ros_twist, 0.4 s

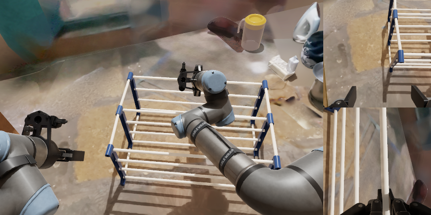R 854 -18 269, 73 21 -65, 68 -7 73, 13. L 375 359 422, 49 0 -87, -3 -100 -2, 88. Camera 7 -4 1057, 65 11 -75, 7 -99 -8

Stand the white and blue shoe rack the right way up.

right_twist: {linear: {x: 0.008, y: 0.001, z: 0.044}, angular: {x: -0.01, y: -0.10, z: 0.01}}
right_gripper: {position: 0.000}
left_twist: {linear: {x: 0.000, y: 0.000, z: 0.000}, angular: {x: 0.00, y: 0.00, z: 0.00}}
left_gripper: {position: 0.088}
